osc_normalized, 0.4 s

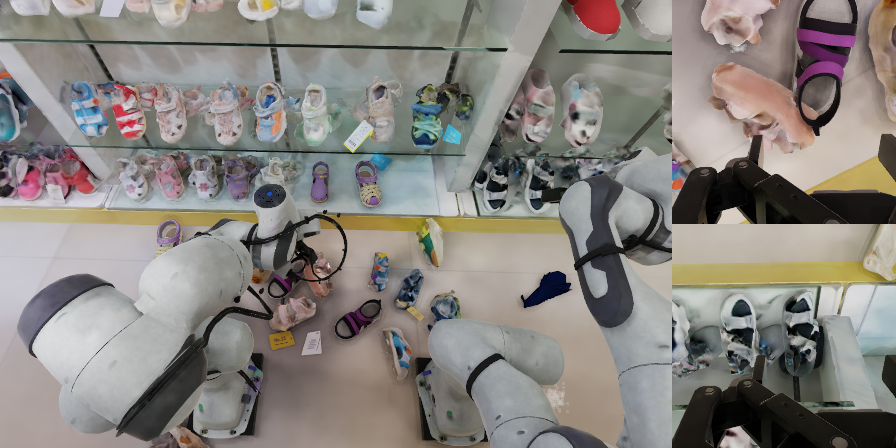R 334 -510 415, 50 1 -87, 1 100 1, 88. L 310 132 158, 12 -8 -99, 56 83 0, 87. Camera -192 9 1108, 54 1 -84, 3 -100 0

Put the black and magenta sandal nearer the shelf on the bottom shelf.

[-0.001, -0.017, -0.001, 0.000, 0.000, 0.000, -1.00, -0.057, 0.089, -0.056, 0.073, 0.093, -0.083, -1.00]
